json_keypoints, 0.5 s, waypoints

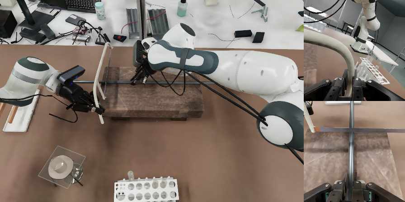R 617 39 149, -1 57 -82, 100 2 0, 14. L 430 156 200, -49 -85 -16, -82 39 43, 12. Camera -11 -29 932, 55 -2 -83, 1 -100 2
{"right": {"points": [617.9, -30.0, 247.2, 599.8, 38.4, 148.8, 634.0, 39.1, 148.9]}, "left": {"points": [489.0, 258.3, 219.9, 416.9, 161.9, 207.1, 442.8, 149.5, 193.5]}}

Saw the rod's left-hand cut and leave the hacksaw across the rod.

{"right": {"points": [617.6, -30.1, 247.3, 606.3, 38.4, 148.9, 626.3, 38.9, 148.9]}, "left": {"points": [463.0, 257.8, 221.1, 395.3, 159.4, 206.0, 411.6, 151.6, 197.4]}}
